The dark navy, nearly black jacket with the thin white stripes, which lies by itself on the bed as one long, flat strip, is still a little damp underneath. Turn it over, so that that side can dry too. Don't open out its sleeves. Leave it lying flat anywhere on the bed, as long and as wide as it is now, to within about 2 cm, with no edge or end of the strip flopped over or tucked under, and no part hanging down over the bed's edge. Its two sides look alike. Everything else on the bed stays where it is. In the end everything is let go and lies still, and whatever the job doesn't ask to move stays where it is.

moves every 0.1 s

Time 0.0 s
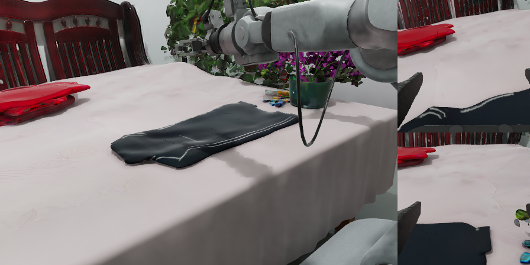C520 R564530559424526560563504578101e693506455 L490529489448527581584502554100e568500345

R496504502500497497460 L495505501497502499460
R491509503501493494460 L491509501494504499460
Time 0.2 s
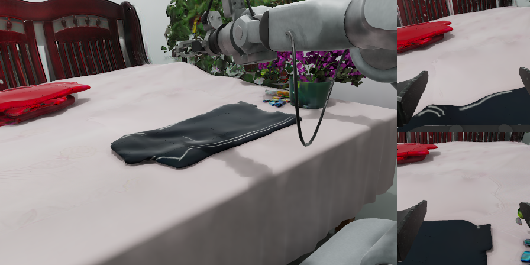C520 R563531559423528557560502580082e693507458 L490530490450530581585502552081e565500345

R484515508502487490460e508506549 L481515501489507498460
R480521511502483486478e507507565 L475522502485509497478
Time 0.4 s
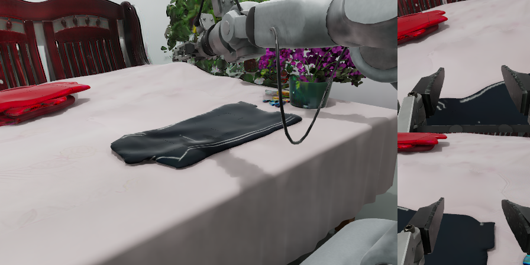C520 R560535560420535549551497586057e695508468 L487534490456539581589504546056e558500346

R475525514503480483489 L466524503482511498490
R471527515503478481500 L464527504480513497500
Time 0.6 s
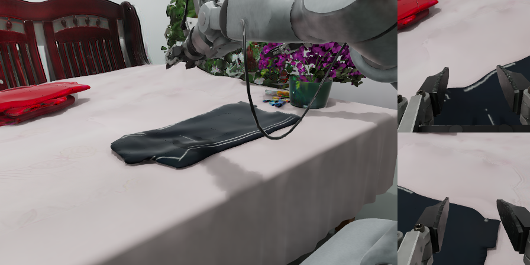C520 R555541562419545537537490592051e694509484 L481540491465551578593507537051e546500347

R470529517504477480500 L461528503480513497500
R470528518504477481500 L461528503480513497500e418476521
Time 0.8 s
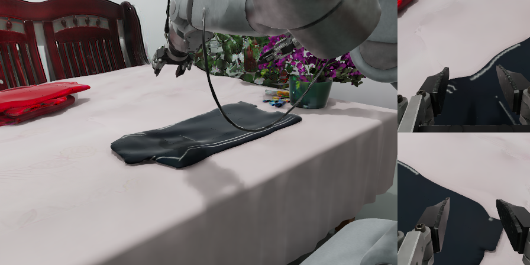C520 R549548564420555525519484597050e691508502 L475546491474563573596508527050e531497351

R471530517503477480500 L463531503479513496500e418470527
R471530518503477480500 L462532502478513496500
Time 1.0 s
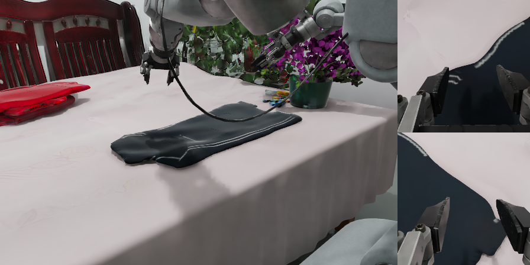C520 R543554566426566512499481598050e683506518 L468553492484574565598508515050e515491357

R471530518504477480500 L463533503479513496500
R472531519504477480500 L462532504479513496500
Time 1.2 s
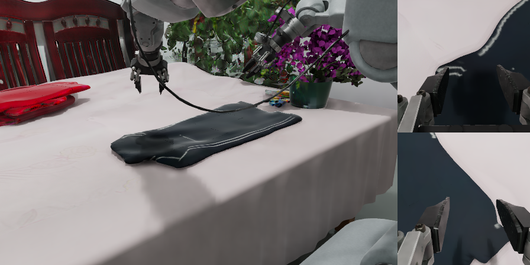C520 R538561568435576502479480596050e672503532 L463559493493583555600505505050e502486366

R472531518503477480500 L460533501478513497500e438458559
R471531519503478480500 L459535499477513497500
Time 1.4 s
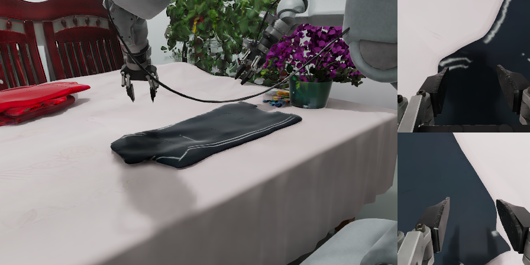C520 R533568570447584493460482590050e657499541 L457566493501590543600502494050e491479377

R472532518503478480500 L457535500477513497500
R474532518503478480500 L460533503478512496500
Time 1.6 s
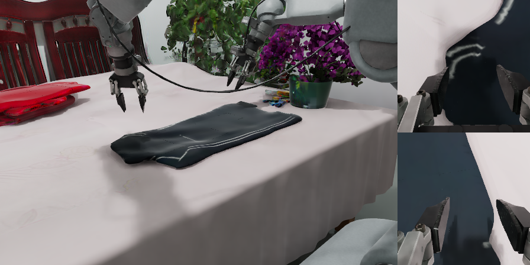C520 R527574572461591487443487581050e640495547 L451573494508596527598497483050e485477393

R478530518503480481500 L465530502480511496500
R482528517503483482500 L468527500482509497500
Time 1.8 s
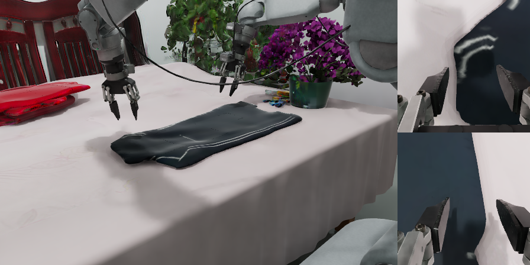C520 R522580574474595484430493571050e621490548 L445579495513598514596491475050e483476411

R489522515502488487500 L474521497486506498500
R494516512501493490500 L480515496490503499500
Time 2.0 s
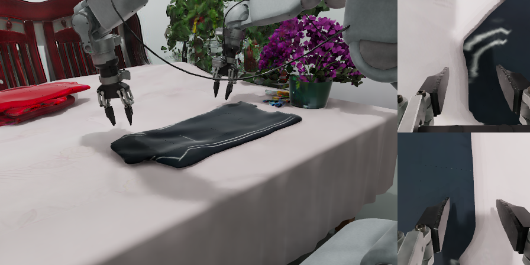C520 R519584576483597483424498565050e607486546 L442583495515599505595487471050e484476425

R502509510501498494500 L487508495495501500500
R502502504 L493503496
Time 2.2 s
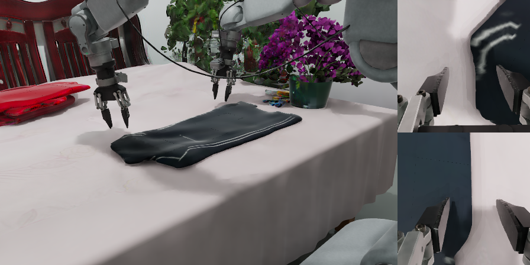C520 R519586577487598484423500564050e601484544 L440584495515599502595486471050e485476430

R503501503 L497500497
hold
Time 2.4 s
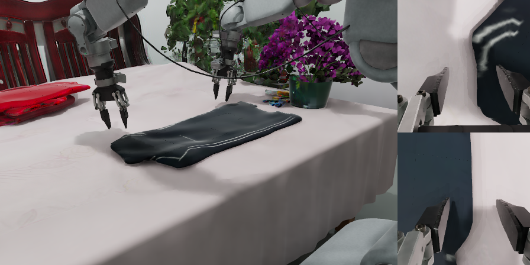C520 R520586577487598484423500564050e601484545 L439584494515599502595486471050e485476430

hold
hold
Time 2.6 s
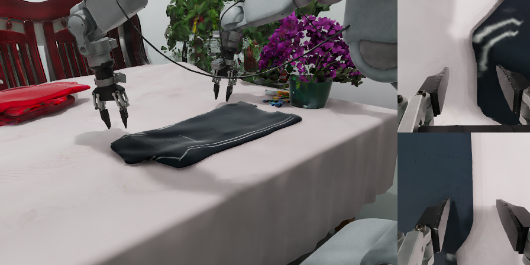C520 R520586578487598484423500564050e601484545 L439584494515599502595486471050e485475430

hold
R499500499500499500478 L503502500500499500500
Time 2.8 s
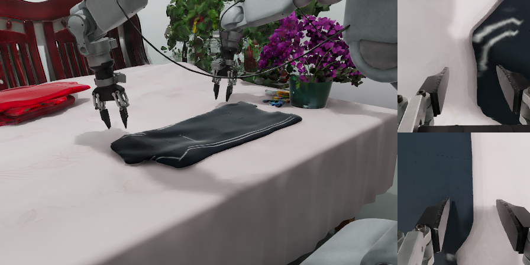C520 R520586577487598484423500564047e601484545 L439584494515599502595486471050e485476430

R500500498500499500478 L506503500
R500500498500499500484 L508504500500498500500
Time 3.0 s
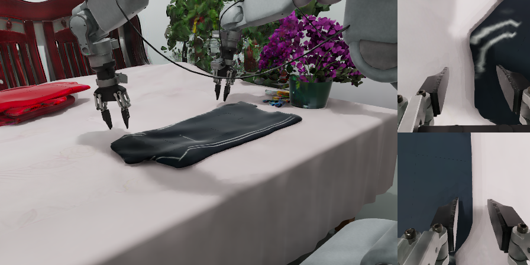C520 R519586577487598484423500563031e601484544 L440585494514599502595487472050e485476429

R501501498500499500495 L505503500
R502503498 L506503500
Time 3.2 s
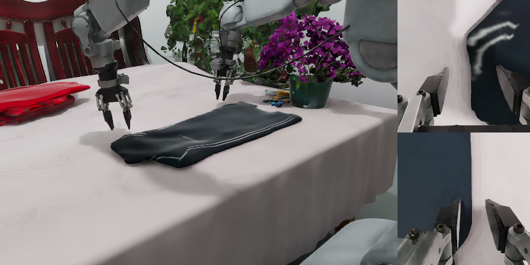C520 R519586577487598484422500563028e601484544 L441585494514599502595487473050e485476428

R503504497 L506503499500498500500
R503505497500499500500 L507504499
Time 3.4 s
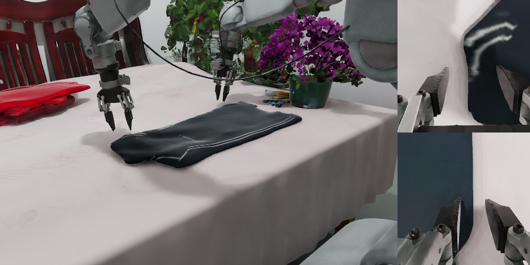C520 R519586576487598484422500563028e601484545 L443586494514599502596487474050e485477427

R502504498e500496502 L506503500
R502506499e497495501 L503505500
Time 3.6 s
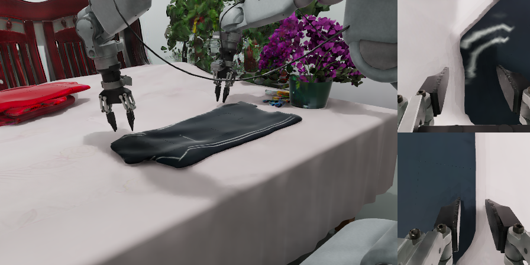C520 R519587575487598483422500562028e602484545 L444586494514599502596487474050e485477426

R504507503 L501507500
R502506502 L500507500
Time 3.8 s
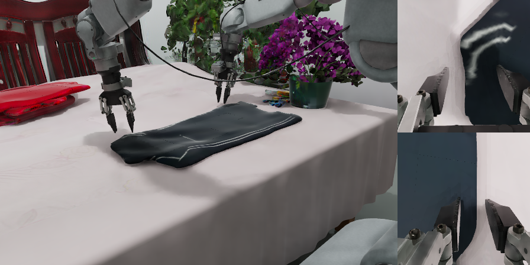C520 R520588576487598484422500562028e601483545 L444588494514599502596487474050e485478426

R500507500e492498496 L501507500
R500508500 L500508500
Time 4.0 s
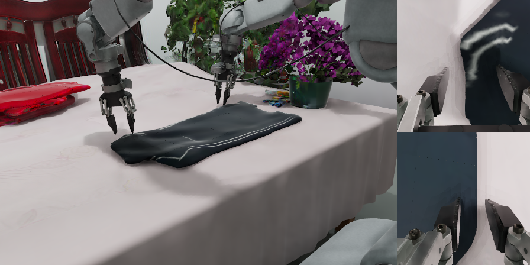C520 R520590576487598484421500562028e600483544 L444589494514599502596487474050e486478427

R501507501 L500507500
R501506501 L500507500e500499504
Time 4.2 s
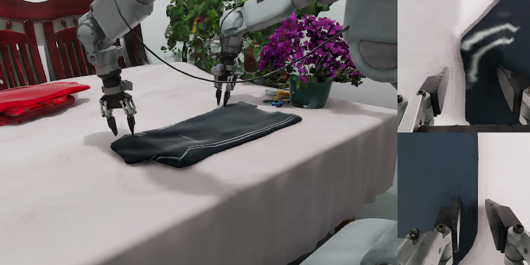C520 R520591576487598484422500562028e599483544 L444590494515599502596486474050e486478428

R500507500 L500508500
R500506500e491498495 L498507497
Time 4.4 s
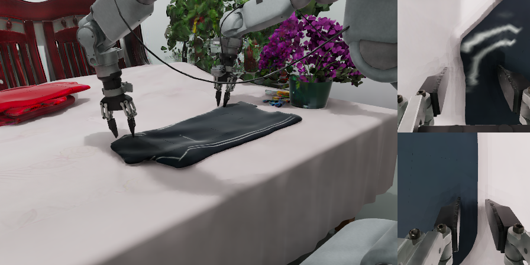C520 R520592576487598484422500562028e598483543 L444592494515599502596486474050e487478429

R501507500 L499507499
R502508501 L499508499
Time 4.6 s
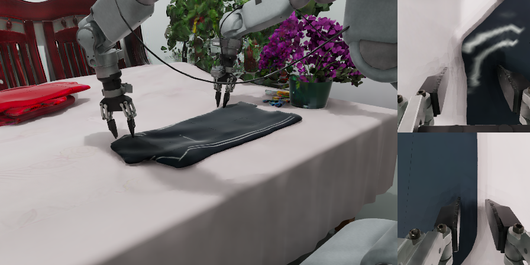C520 R520593576487598484421500562028e597483543 L444592495515599502596486474050e487479430

R500500500 L500500500
R500500500 L500500500
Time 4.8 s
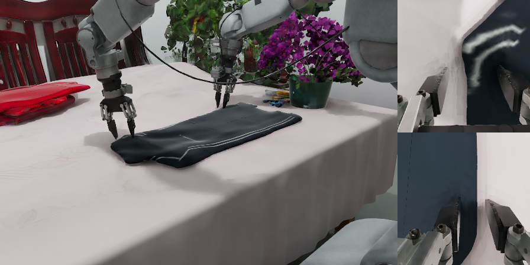C520 R519593576487598484422500562028e597483542 L444592495515599502596486474050e487479430

hold
hold
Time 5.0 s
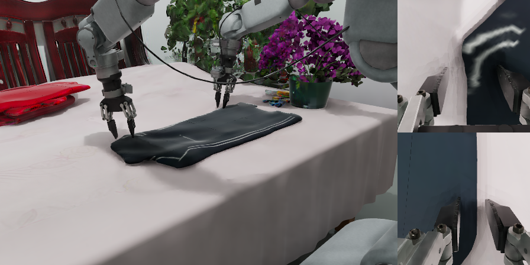C520 R519593576487598484422500562028e596483542 L444592495515599502596486474050e487479430

R501502500
R501503500
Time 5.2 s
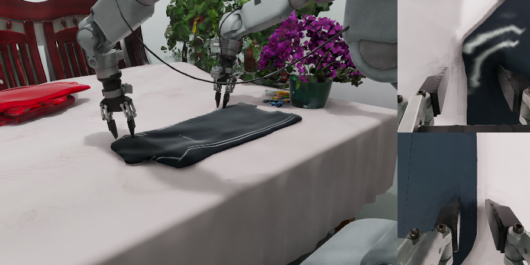C520 R519593576487598484422500562028e596483542 L444592495515599502596486474050e487479430

R501503500500500500472 L500501500500500500460
R501502500500500500472 L500501500500500500460
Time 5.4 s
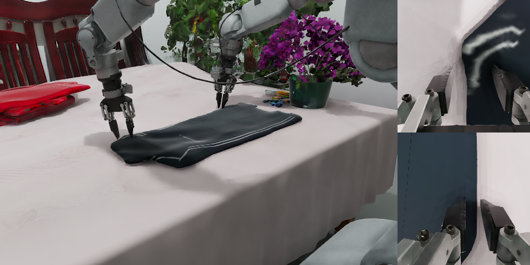C520 R519594576487598484422500562014e596483542 L444592495515599502596486474031e487479431

R501501500500500500481 L500501499500500500460
R500501500500500500491 L500501499500500500478
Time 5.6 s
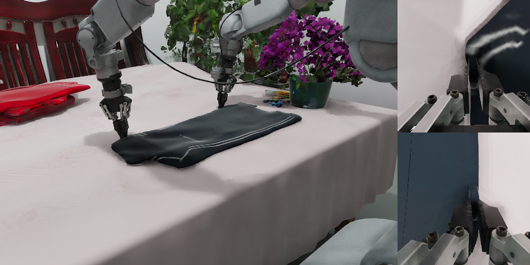C520 R519594576487598484421500562010e596483542 L443593495514599502596487474009e487479431

R500501499500500500491 L502500499500500499491
R500501500500500500491 L501500499500500499491
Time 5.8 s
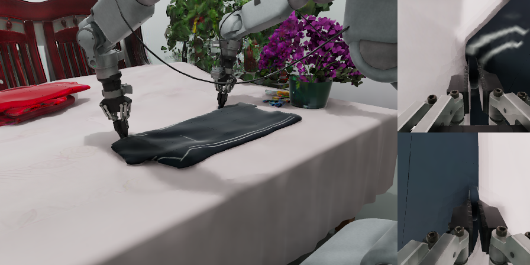C520 R519594576487598484421500562010e596483542 L443593495514599502596487474009e487479431

L501500500500500500491
hold
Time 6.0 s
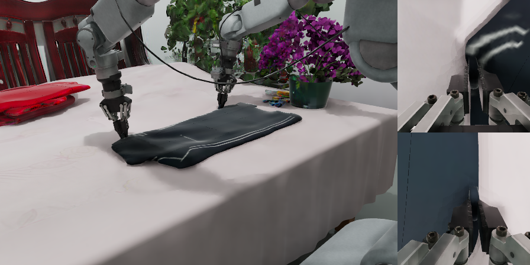C520 R520594576487598484421500562010e596483542 L444593495514599502596487474009e487479430

hold
hold
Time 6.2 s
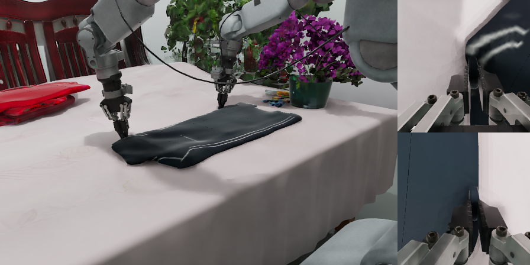C520 R520594576487598484421500562010e596483542 L444593495514599502596487474009e487479430

hold
R499493500502500500491 L499495500507501499491
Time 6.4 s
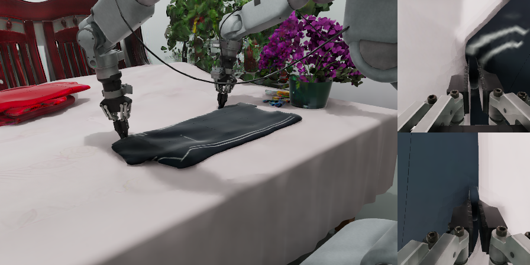C520 R520594576487598484422500562010e597483542 L444592495515599504596487474009e487479428

R499486499503501499491 L498491499513501498491
R496472496505501500491 L494483498521505497491
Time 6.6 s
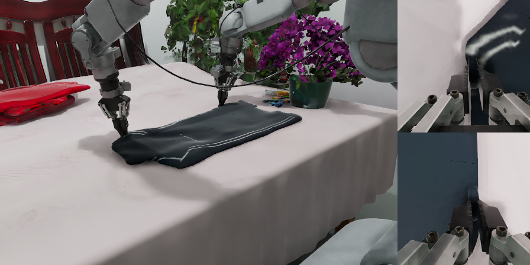C520 R520590576488598487423499564010e602483545 L443590495517597515595488470009e485479421

R494463496507502500491 L490477499526509497491
R490453494507503503491 L484467498524514497491
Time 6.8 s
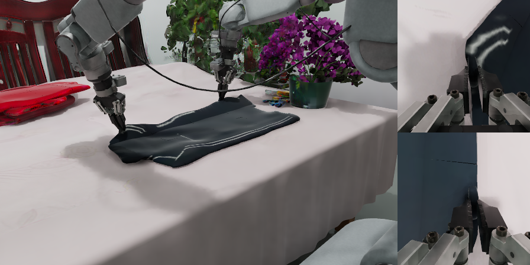C520 R519583575488599492425496566010e608483549 L442585495522592531591492460009e484478413

R487447493506504504491 L480462498521518498491
R484444495504503507491 L475455501516516501491
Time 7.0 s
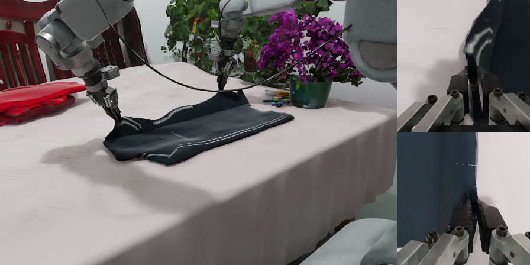C520 R518574575485599496428492569010e613481552 L439577495528587540584497446009e483477413

R481443496503502508491 L472453502511512504491
R483444498501502508491e514479515 L474449504508509506491
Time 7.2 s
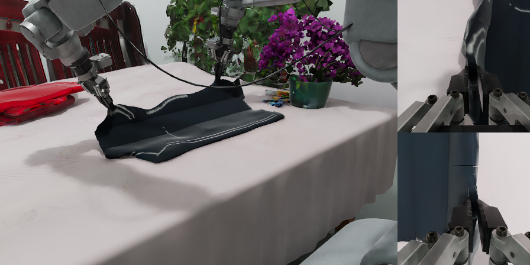C520 R515563574480598497430488570010e617478555 L435568495529585544580504440009e482474414

R481444500501500509491e511478514 L474448504506505507491
R481445506503499509491 L477447506506502508491
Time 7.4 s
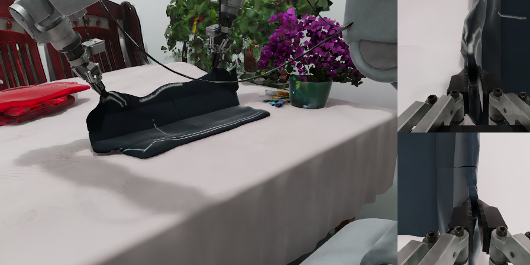C520 R511553574475597498430483570010e618474557 L430558496527584546578509438009e480470412

R482446507503500508491 L479447508506501508491
R482446509503500508491 L480448510507499508491
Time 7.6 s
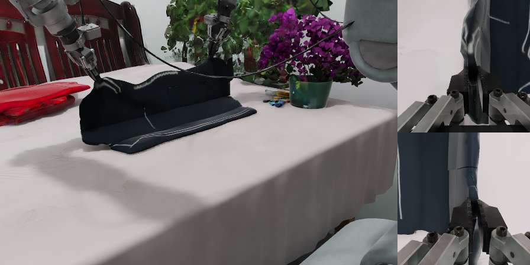C520 R508543575470595500431478570010e619471558 L427548497523584550577516438009e479466407

R481446511503499508491 L479448512507498508491
R482450514503499506491 L480452514507497507491
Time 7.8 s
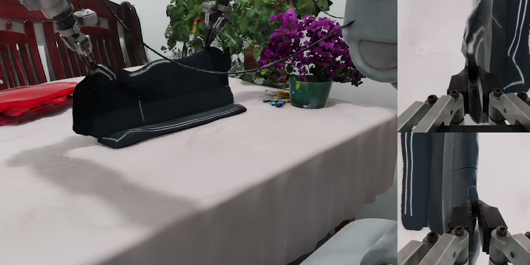C520 R504534577466594501432474569010e619468560 L423539499518583554577522440009e478463404

R482454517504499505491e494474506 L481454517507496507491
R482461518504499505491e492474505 L482462517505495506491
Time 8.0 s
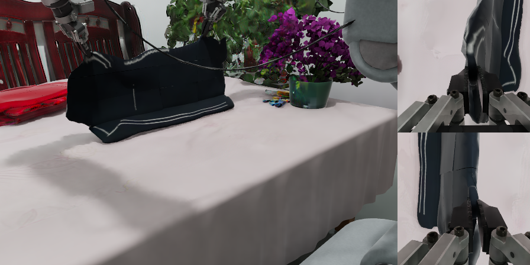C520 R501526580463593503432470568010e618463561 L420531503513581557578528443009e478461402

R484466518504499504491 L483466516505496505491
R487474516503500502491 L485474515504497504491
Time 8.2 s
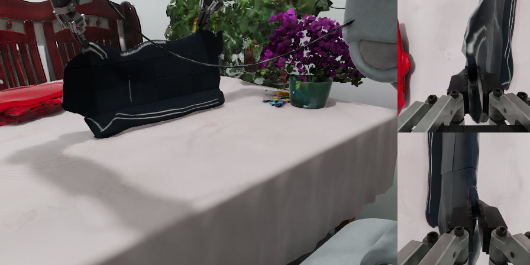C520 R498520583461592505433467566010e616460561 L417526505509580560578532446009e478460402

R488479513502500502491 L486479513503497503491
R491485510 L489484511502498502491
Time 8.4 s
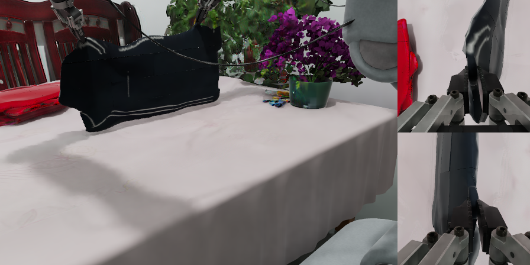C520 R496517585460591506433466566010e614458561 L415523508507579561578533447009e477459403

R493489508501500501491 L490487508502499502491
R495492504e498490501 L493491504
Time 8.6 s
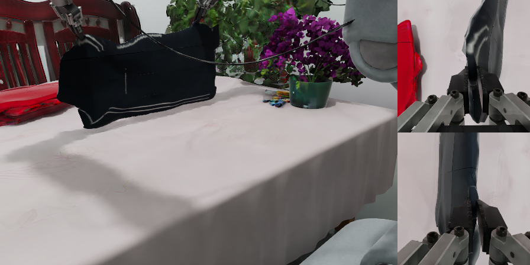C520 R495516587459591506433466566010e613457561 L414521509506579561578534448009e477458404

R498495502e501492502 L495494502
R499496502 L497496502
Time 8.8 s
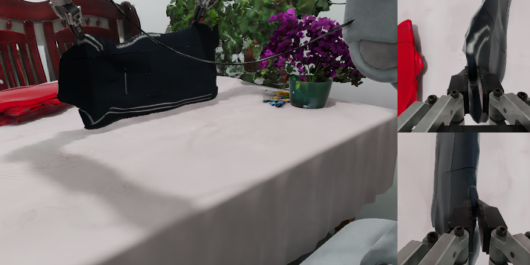C520 R494516586459591506433466566010e612455561 L414521509506579561578534448009e477458404

R500496502 L497496502
R500496501 L497496501
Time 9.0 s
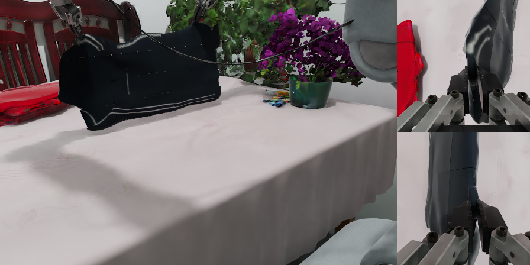C520 R494515587459591506433466566010e613455561 L414521509506579561578535448009e477458404

R500497501 L497496501
R499498501 L497496501
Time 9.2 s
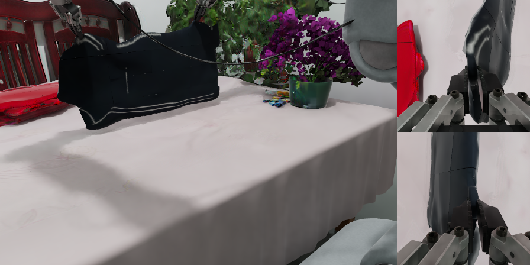C520 R494515587459591507433465566010e613455561 L413521509506579562578535448009e477458404

L498497501
hold
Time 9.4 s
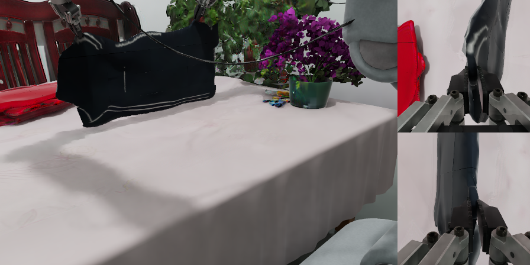C520 R494515587459591507433465566010e613455561 L413520509506578562578535448009e477458405

hold
hold
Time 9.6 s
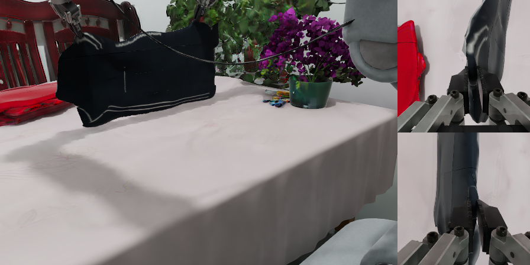C520 R494515587459591507433465566010e613455561 L413520509506578562578535448009e477458404

R512513489 L510513487500501499491
R524526477 L521526474499502498491
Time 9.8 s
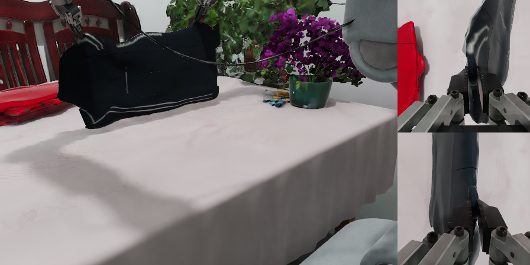C520 R497517585458591507434464566010e617457562 L415522507507578562578535448009e478459401

R536541463498500498491 L533542461497504498491
R540547457498501497491 L537547457497505498491
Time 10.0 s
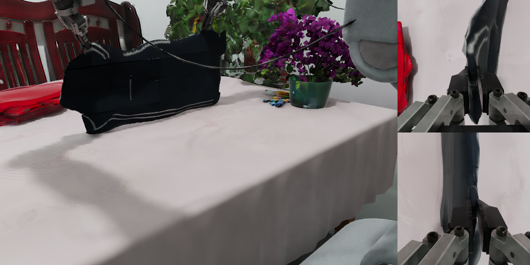C520 R503524578459591507434466567010e624462562 L422529501509578562576534446009e479461392

R542549455498501497491 L540552453496507498491
R543550454498501497491 L541553454495507498491
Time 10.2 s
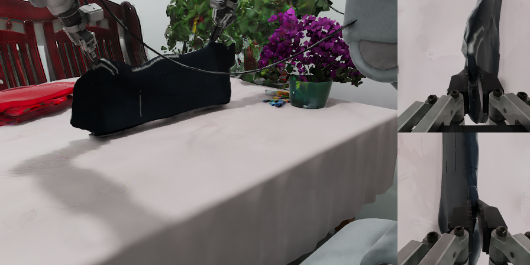C520 R511534569461592506435467568010e632467562 L429538492513579560574533441009e482462385

R543548455497501497491 L540550455495507498491
R543549455497501497491 L541550454494508498491
